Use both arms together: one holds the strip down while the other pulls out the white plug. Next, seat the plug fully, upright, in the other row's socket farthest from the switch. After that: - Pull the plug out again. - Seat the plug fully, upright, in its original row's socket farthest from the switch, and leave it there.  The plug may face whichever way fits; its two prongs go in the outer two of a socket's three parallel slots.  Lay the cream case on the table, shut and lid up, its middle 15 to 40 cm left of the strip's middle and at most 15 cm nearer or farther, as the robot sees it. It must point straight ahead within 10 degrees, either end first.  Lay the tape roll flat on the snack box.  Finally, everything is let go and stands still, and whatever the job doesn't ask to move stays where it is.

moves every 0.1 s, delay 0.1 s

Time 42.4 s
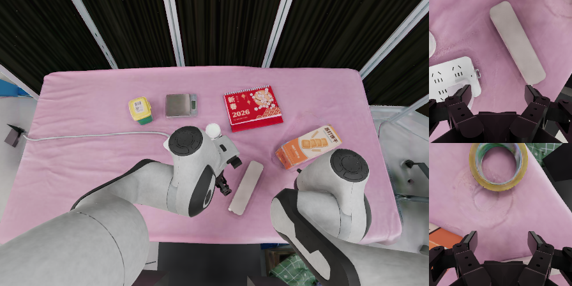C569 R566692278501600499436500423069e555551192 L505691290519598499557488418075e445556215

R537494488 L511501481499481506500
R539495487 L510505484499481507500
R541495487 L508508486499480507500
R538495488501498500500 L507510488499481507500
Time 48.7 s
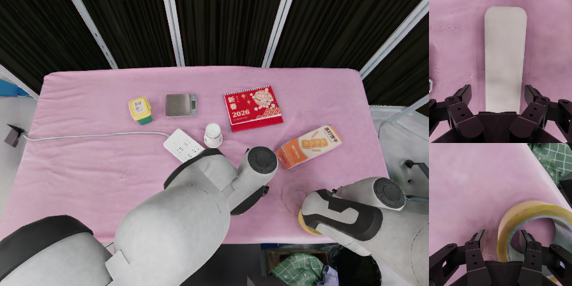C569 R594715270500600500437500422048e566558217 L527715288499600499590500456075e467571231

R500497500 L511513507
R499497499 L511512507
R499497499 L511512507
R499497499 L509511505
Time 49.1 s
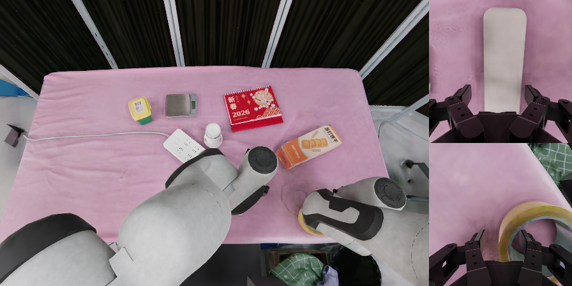C569 R595715270500600500437500422048e566558217 L528716289500600499590500456075e468573232

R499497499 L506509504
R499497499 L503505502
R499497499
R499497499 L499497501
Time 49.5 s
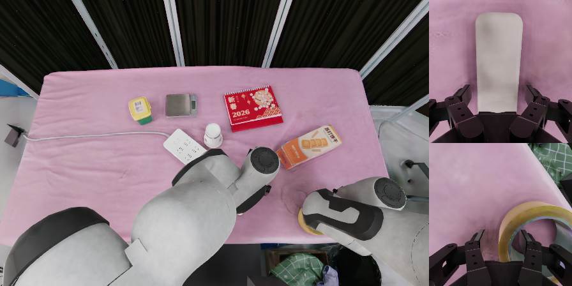C569 R595715270500600500437500422048e566558217 L530719290500600499590500456075e470575233

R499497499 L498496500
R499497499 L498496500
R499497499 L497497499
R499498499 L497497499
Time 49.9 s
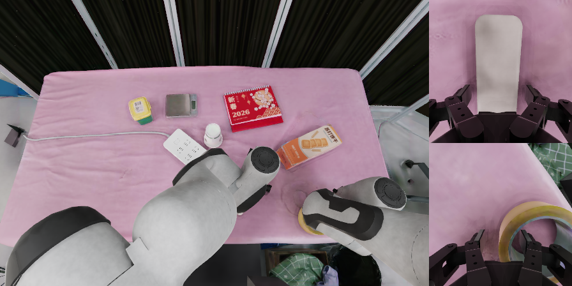C569 R595715270500600500437500422048e566558217 L530719291500600500590500456075e470575234

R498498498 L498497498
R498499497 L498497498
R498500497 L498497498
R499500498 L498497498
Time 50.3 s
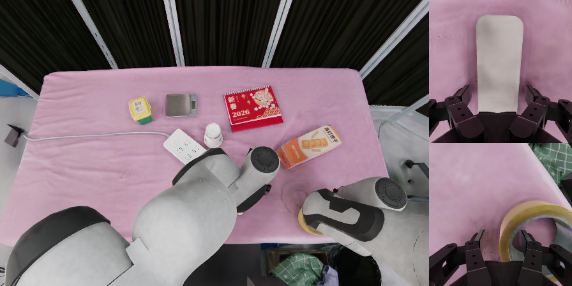C569 R595714270500600500437500422048e566558216 L530719291500600500590500456075e470575234

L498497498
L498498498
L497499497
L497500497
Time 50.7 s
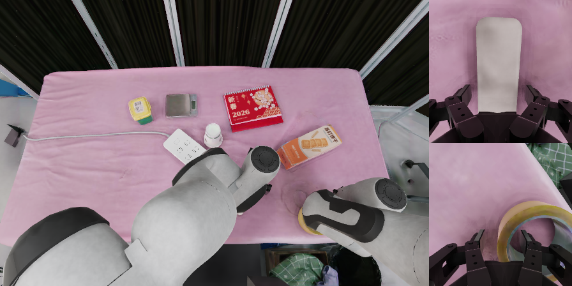C569 R594714270500600500437500422048e566558216 L530718291501600500590500456075e470575233

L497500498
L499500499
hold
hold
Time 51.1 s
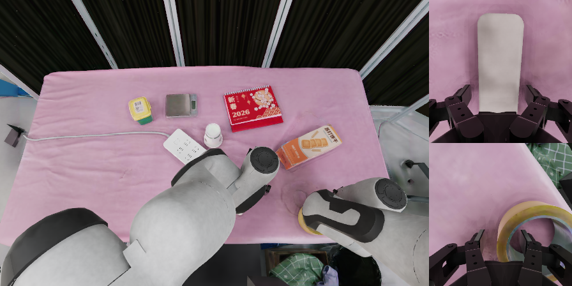C569 R594714270500600500437500422048e566558216 L529718290500600500590500456075e469574233

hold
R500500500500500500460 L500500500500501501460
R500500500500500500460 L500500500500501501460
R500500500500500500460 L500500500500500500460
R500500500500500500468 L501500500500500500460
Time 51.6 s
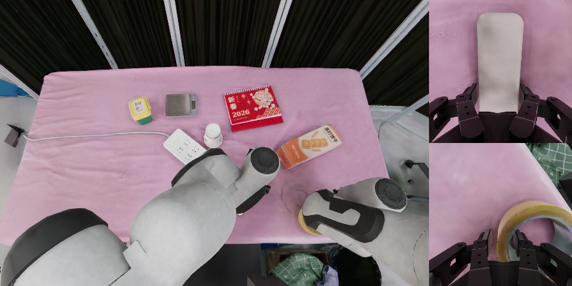C569 R594714270500600500437500422018e565558216 L529718290500600500590500455049e470574233

R500500500500500500482 L500500501500500500460
R500500500500500500482 L500500501500500500460
R500500500500500500482 L500500501500500500460
hold
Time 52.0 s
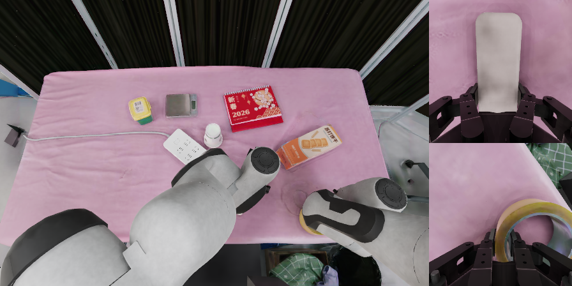C569 R594714270500600500437500422018e565558216 L529718290500600500590500456049e469574233

L501500500
L501500500
hold
R500491500 L501487500
R500482500 L501474500
R501465501 L500451500
R501451501 L499432500
R499441504 L482428500500497499490
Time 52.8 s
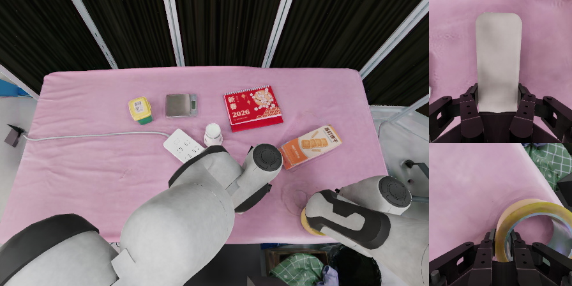C569 R595710269499600499438498421018e565556211 L529711291499600500590501456049e467571230

R497437507 L466431499500495499490
R496447513 L452455497499493499490
R498459519 L445477495499492499490
R499470524 L444494494499492498490
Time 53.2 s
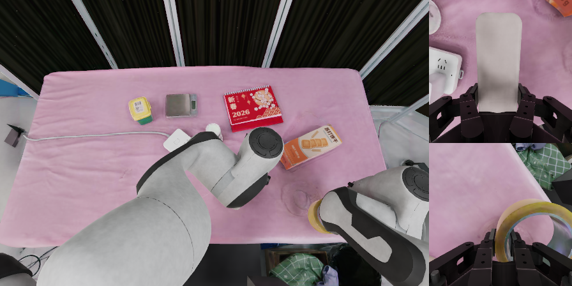C569 R595693271499600500438499421018e561552195 L521692292498600501591502460049e457562222

R500483522 L459502493498494498490
R499492528 L463503495499494497490
R499497532 L464502497500495497490
R499500538 L460501498500494496490
